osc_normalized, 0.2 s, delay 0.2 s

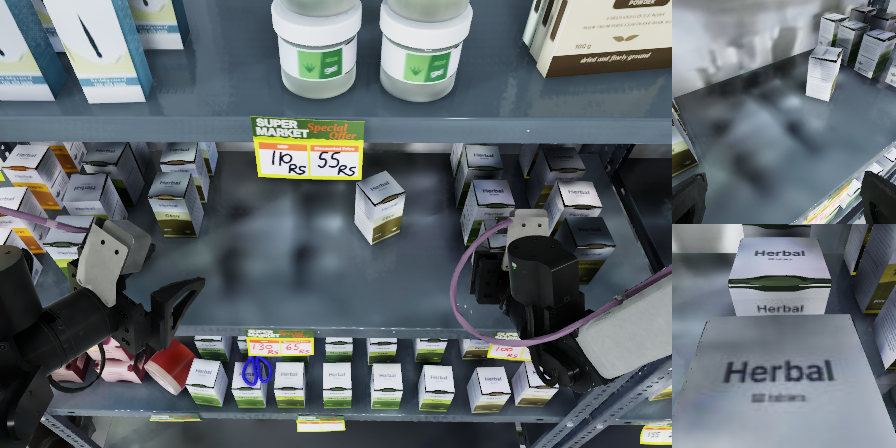R 363 -202 68, 90 -1 -43, -1 -100 2, 56. L 244 229 190, 78 -54 -32, -57 -82 0, 77. Camera -82 34 672, 63 1 -77, 1 -100 0

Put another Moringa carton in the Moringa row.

[-0.001, -0.003, -0.033, 0.000, 0.000, 0.000, 0.00, 0.000, 0.000, 0.000, 0.000, 0.000, 0.000, -0.73]
